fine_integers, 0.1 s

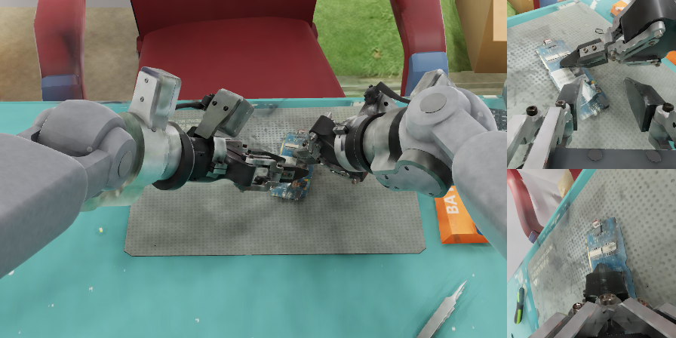R 828 -68 9, 58 47 -66, -24 -68 -69, 0. L 768 -56 47, 43 -73 -53, -74 -63 26, 41. Camera -1 1 844, 69 -1 -72, -1 -100 0
82772,-6765,931,-23100,5997,-6398,0,76838,-5576,4659,21689,-8219,10051,4092

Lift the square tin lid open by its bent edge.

82253,-6988,3927,-23422,6140,-6383,0,75477,-4274,5889,21354,-7461,9875,3996
